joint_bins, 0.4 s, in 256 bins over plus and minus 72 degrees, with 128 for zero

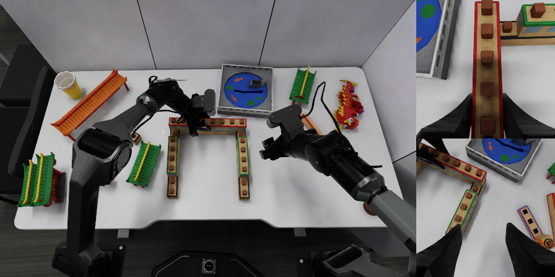R joints 28 76 -51 -3 38 3, 299 -166 203, 48 23 -85, 42 -91 0, 51. L joints -24 133 -103 -34 55 86, 425 18 59, 0 -50 -87, -100 1 0, 31. Camera 2 -5 852, 42 2 -91, 1 -100 -2

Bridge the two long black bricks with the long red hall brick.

128 128 128 128 128 128 132 128 128 129 127 126 130 0
